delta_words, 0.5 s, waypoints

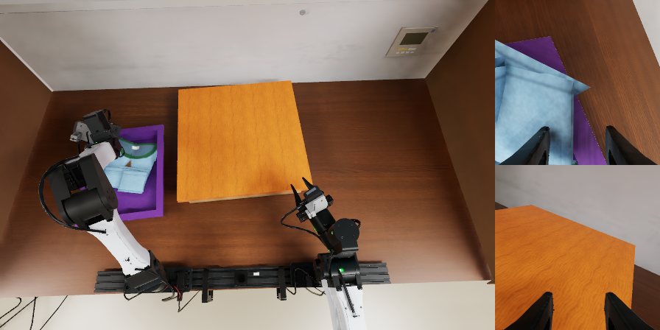R 136 715 266, -46 4 89, 86 -24 45, 35. L -523 839 512, -49 64 59, 30 -51 81, 38. Camera 918, -1 91 42, 100 1 0

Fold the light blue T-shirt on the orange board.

R right 0 close 1 L left 10 down 6 away 6 ccw 1 open 1
